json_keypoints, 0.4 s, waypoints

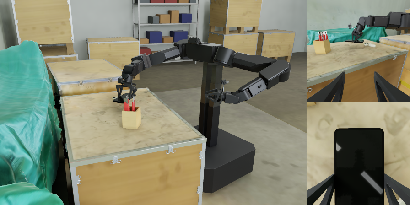R 758 -24 81, 37 21 -91, 50 -87 0, 78. L 375 305 110, 71 -70 8, -70 -71 0, 49. Base. Camera 1543 1392 628, -54 -77 -34, -81 58 0
{"right": {"points": [714.7, -48.6, 190.1, 734.1, 18.9, 81.2, 782.9, -65.9, 81.2]}, "left": {"points": [289.5, 388.9, 99.9, 350.5, 280.5, 109.8, 398.9, 329.7, 109.9]}, "base": [0.0, 0.0, 0.000]}

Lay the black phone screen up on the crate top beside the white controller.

{"right": {"points": [731.0, -35.3, 179.6, 753.9, 26.2, 70.7, 795.8, -46.6, 70.8]}, "left": {"points": [289.3, 388.8, 99.5, 350.1, 279.9, 109.4, 399.4, 330.1, 108.8]}}
